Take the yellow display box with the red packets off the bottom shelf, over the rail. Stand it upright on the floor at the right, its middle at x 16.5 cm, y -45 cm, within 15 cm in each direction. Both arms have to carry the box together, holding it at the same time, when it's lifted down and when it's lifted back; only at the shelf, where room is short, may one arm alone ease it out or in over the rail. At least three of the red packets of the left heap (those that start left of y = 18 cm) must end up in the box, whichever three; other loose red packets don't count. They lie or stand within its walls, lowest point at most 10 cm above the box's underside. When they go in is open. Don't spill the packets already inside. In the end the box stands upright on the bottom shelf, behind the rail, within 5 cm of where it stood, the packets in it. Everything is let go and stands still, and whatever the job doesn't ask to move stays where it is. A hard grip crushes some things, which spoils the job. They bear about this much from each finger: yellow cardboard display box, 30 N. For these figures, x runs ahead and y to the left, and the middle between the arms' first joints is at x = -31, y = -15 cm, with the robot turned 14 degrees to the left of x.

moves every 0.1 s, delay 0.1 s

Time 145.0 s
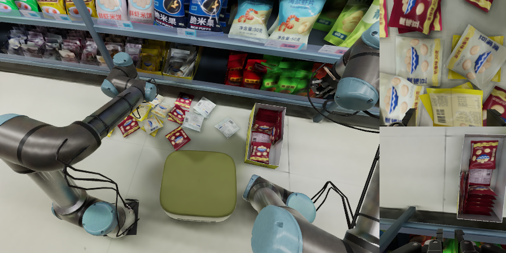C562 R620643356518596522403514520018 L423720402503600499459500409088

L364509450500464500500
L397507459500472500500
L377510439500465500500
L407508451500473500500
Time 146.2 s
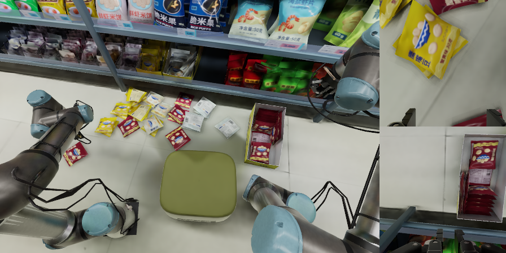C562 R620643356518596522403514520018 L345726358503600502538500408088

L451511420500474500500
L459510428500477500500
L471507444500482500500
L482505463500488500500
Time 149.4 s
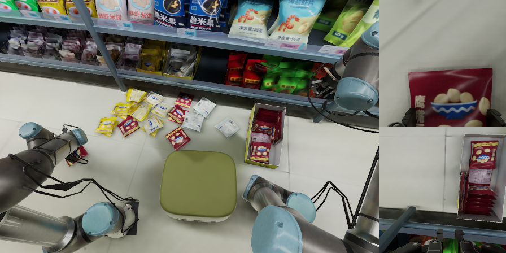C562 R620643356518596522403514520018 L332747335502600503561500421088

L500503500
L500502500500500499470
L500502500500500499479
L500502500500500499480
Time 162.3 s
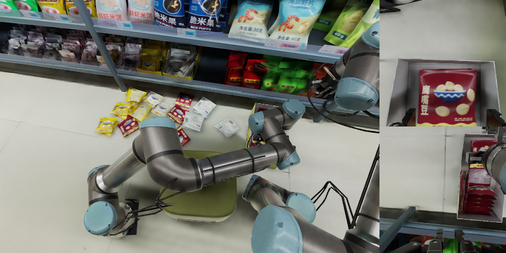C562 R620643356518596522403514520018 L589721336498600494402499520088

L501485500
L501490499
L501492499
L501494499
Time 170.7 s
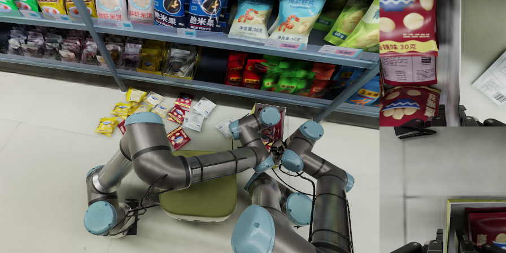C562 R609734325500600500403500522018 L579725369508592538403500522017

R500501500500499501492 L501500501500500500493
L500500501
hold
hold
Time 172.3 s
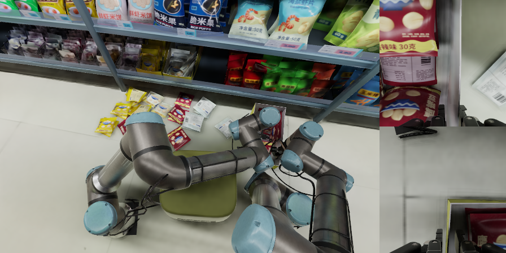C562 R609734324500600500402500521016 L579726369508592538403499522017

L500499500500500500495
hold
hold
R500500500500500501492 L501499500500500500493
R500500500500500501492 L501499500500500499493
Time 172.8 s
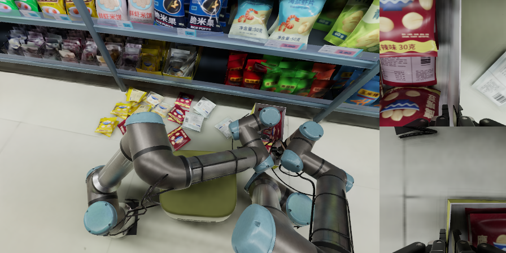C562 R609734324500600500402500521011 L579726369508592538403499522009

R500500500500500501492 L501499500500500499493
hold
hold
hold
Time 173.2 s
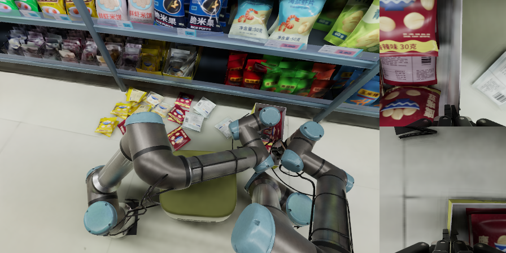C562 R609734324500600500402500521003 L579725369508592538403500522003

hold
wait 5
R500494500 L500494500
R500488500 L500488500
R500482501 L500483500
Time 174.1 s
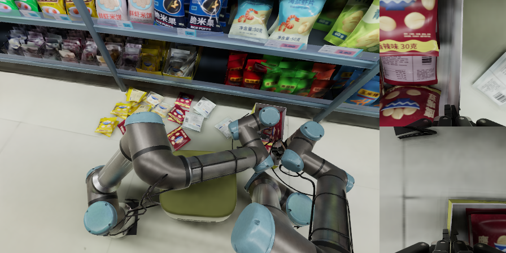C562 R609734324499600500402499521003 L579725369509592538403500522003

R501482501 L500483500
R501486501 L500487500
R501491501 L500491500
R501495501 L500495500
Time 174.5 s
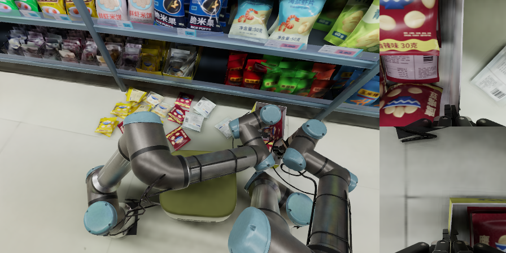C562 R609731324499600499402499521003 L579722369509592538403500522003

R501497501 L500497500
R501498501
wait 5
R498495501 L498494500
R495489501 L496489501
R493484502 L493484501
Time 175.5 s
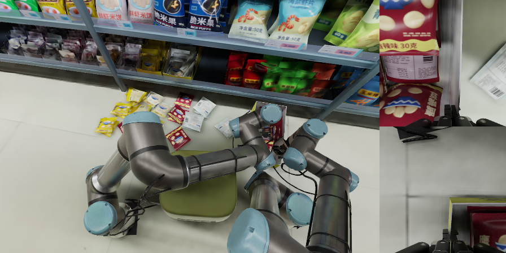C562 R609729324499600500402499521003 L579720369509592538402500522003

R491481502 L492480502
R490479502 L491479502
R490478502 L490478502
R490478501 L490478501
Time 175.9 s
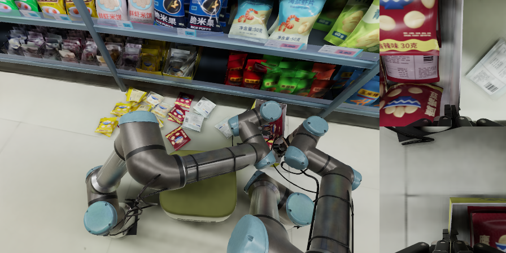C562 R607725325499600500402499521003 L577716370509592538402500522003

R488480502 L488480502
R485482502 L485482502
R483483503 L483484503
R481485503 L481485503
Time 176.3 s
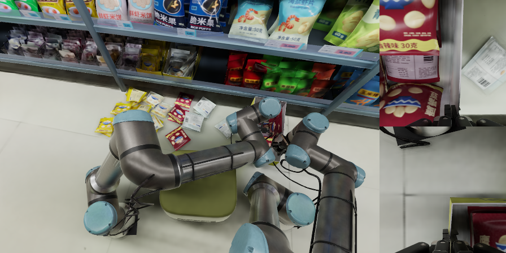C562 R604720325499600500402499521003 L575711370509592538403500522003

R480485504 L480486503
R480485504 L480486503
R480486504 L480486504
R484489503 L484489503
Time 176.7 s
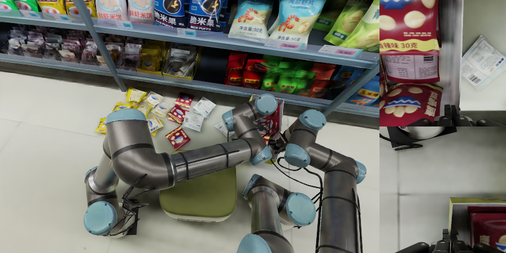C562 R600716326499600500402499521003 L570707371509592538402500522004

R484489503 L484490503
R483490503 L483490503
R481489503 L481490503
R480489503 L480489503
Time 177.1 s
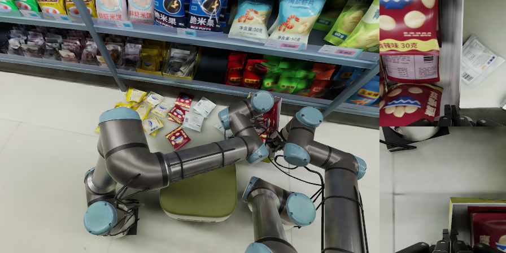C562 R596713327499600500402499521003 L566704372509592538403500522004

R479488504 L479489504
R479488504 L479488504
R479488504 L478488504
R483490503 L482491503
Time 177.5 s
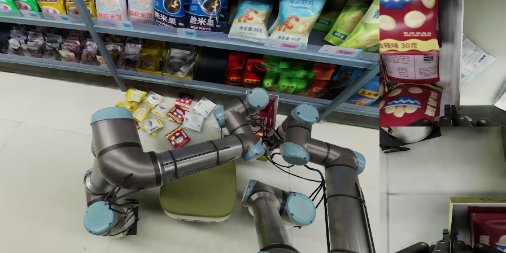C562 R591710328499600500402499521003 L561701373509592538403500522004

R483491503 L482491503
R482491503 L482491503
R481490503 L481490504
R480489504 L479490504
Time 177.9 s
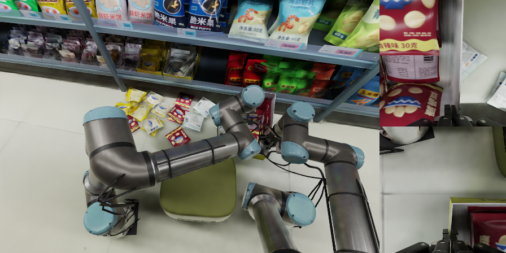C562 R587708329499600500402499521003 L557699374509592538403500522004

R479489504 L479489504
R479489504 L478489504
R479489504 L478489504
R483491503 L482491503
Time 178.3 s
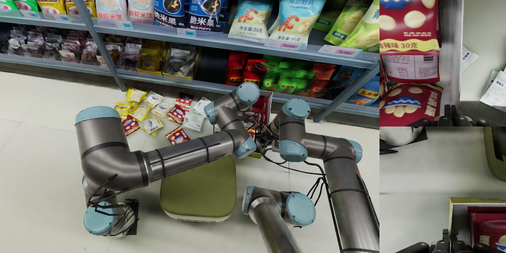C562 R582705330499600500402499521003 L552696375509592538403500522004

R483491503 L482491503
R482491503 L482491504
R481490504 L480491504
R480490504 L479490504
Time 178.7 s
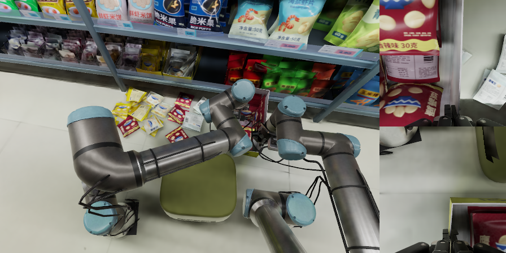C562 R577703331499600500402499521003 L548693376509592538403500522004

R479489504 L478490504
R479489504 L478489504
R478489504 L478489504
R483491503 L482492504
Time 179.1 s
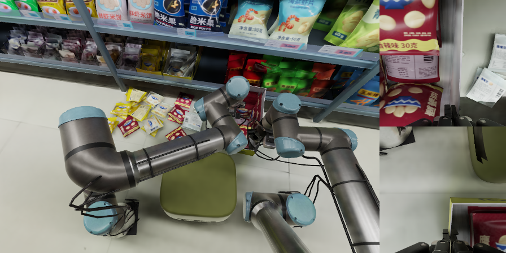C562 R573700332499600500402499521003 L543691377509592538403500522004

R482491503 L482492504
R482491503 L482492504
R481490504 L480491504
R480490504 L479490504
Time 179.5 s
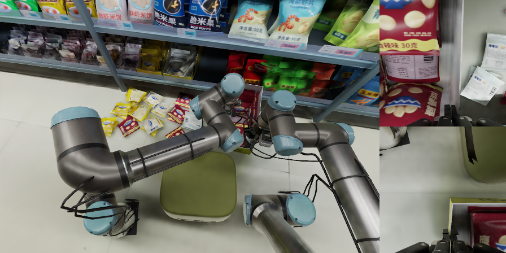C562 R568697333499600500402499521003 L539688377509592538403500522004

R479490504 L478490504
R479489504 L478490504
R478489504 L477490505
R483491504 L482492504
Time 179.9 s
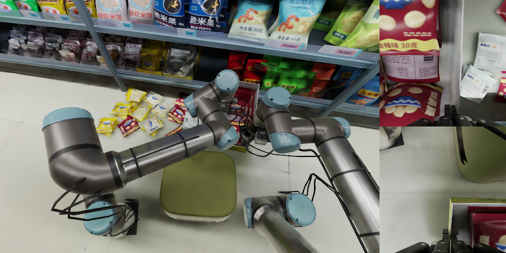C562 R563695334499600500402499521003 L534686378509592538403500522004

R483492504 L482492504
R482492504 L481492504
R481491504 L480491504
R480490504 L479490504
